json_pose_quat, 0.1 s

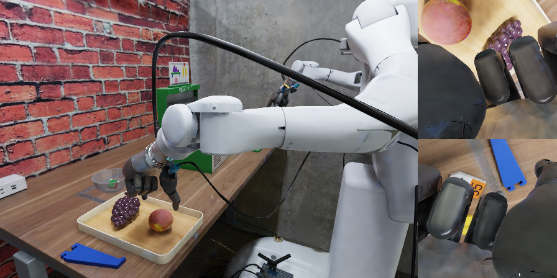R 382 -488 148, 8 35 -93, -50 82 26, 46, tips -23 -128 249, -21 -185 250, -3 -137 150, 18 -140 143, 34 -152 127. L 413 543 85, 0 0 -100, 100 2 0, 87, tips -57 117 239, -60 219 238, -19 146 142, 0 150 131, 19 159 122. Camera 42 970 418, 45 -85 -28, -88 -47 0
{"right": {"position": [0.382, -0.488, 0.148], "rotation": [0.085, -0.248, 0.951, 0.161], "gripper": 0.046, "thumb": [-0.023, -0.128, 0.249], "index": [-0.021, -0.185, 0.250], "middle": [-0.003, -0.137, 0.150], "ring": [0.018, -0.140, 0.143], "little": [0.034, -0.152, 0.127]}, "left": {"position": [0.413, 0.543, 0.085], "rotation": [0.002, 0.700, 0.714, -0.001], "gripper": 0.087, "thumb": [-0.057, 0.117, 0.239], "index": [-0.060, 0.219, 0.238], "middle": [-0.019, 0.146, 0.142], "ring": [0.000, 0.150, 0.131], "little": [0.019, 0.159, 0.122]}}

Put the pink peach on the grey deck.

{"right": {"rotation": [0.084, -0.248, 0.952, 0.160], "gripper": 0.049, "index": [-0.021, -0.184, 0.250]}, "left": {"position": [0.413, 0.543, 0.079], "rotation": [0.001, 0.699, 0.715, -0.003], "gripper": 0.090, "index": [-0.059, 0.218, 0.238]}}
